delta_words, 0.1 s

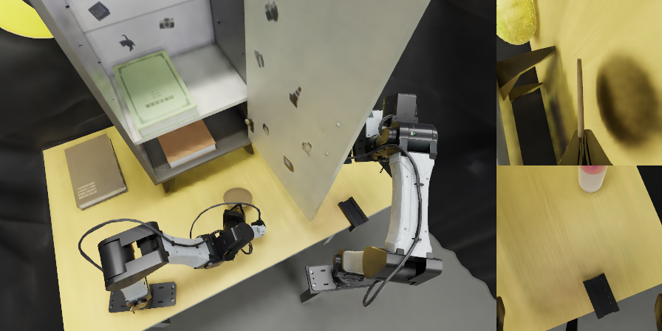R 297 669 425, -5 89 45, 100 2 7, 98. L -46 908 358, 17 41 90, -6 91 -40, 3. Camera 971, -1 87 50, 100 2 0

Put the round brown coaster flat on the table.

R right 0 open 1 L left 6 down 17 near 1 tipnear 1 cw 1 tipleft 2 close 3
